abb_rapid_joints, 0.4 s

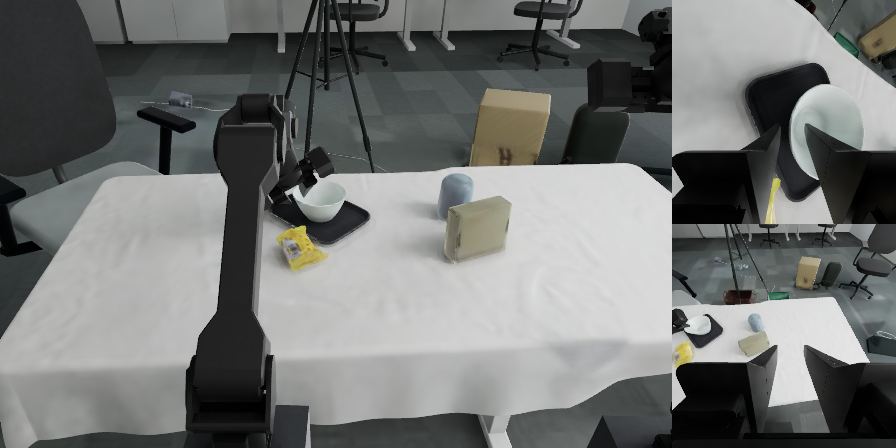R joints 0 70 74 -44 1 0, 352 -253 367, 76 -2 -65, -1 -100 1, 30. L joints 2 146 115 -29 7 -30, 599 250 63, 50 -11 -86, 41 -85 34, 27. Camera -318 136 612, 83 2 -56, 3 -100 1
T_ROB_R: MoveAbsJ [-0.2,70.0,74.0,-44.4,0.9,-0.2], vmax, fine, tool0;
T_ROB_R: g_MoveTo 30.1;
T_ROB_L: MoveAbsJ [2.2,146.0,114.7,-28.7,7.0,-29.7], vmax, fine, tool0;
T_ROB_L: g_MoveTo 27.0;

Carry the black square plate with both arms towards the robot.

T_ROB_R: g_MoveTo 30.2;
T_ROB_L: MoveAbsJ [4.0,143.8,114.1,-29.2,8.8,-26.6], vmax, fine, tool0;
T_ROB_L: g_MoveTo 26.7;
